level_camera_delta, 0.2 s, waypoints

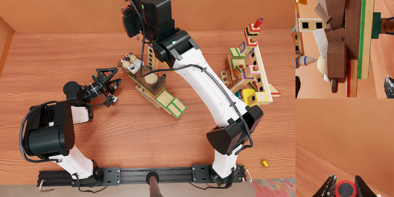R -66 418 453, -55 28 79, 82 0 57, 18. L -132 646 334, 81 0 59, 0 100 -1, 96. Camera 796, 0 94 34, 100 0 0

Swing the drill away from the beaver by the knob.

R500500500500500500497 L500500500500500500501
